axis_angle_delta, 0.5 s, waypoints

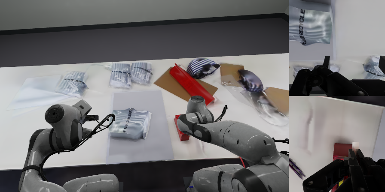R 313 -266 166, -11 -3 -99, -12 99 -1, 8. L 350 361 384, 46 3 -89, 1 100 3, 89. Camera -113 36 1123, 64 -2 -77, -7 -100 -3

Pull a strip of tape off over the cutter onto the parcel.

right position: 8.2 19.9 1.0; rotation: 0.09 -0.05 0.99 36.0; gripper: 0.0
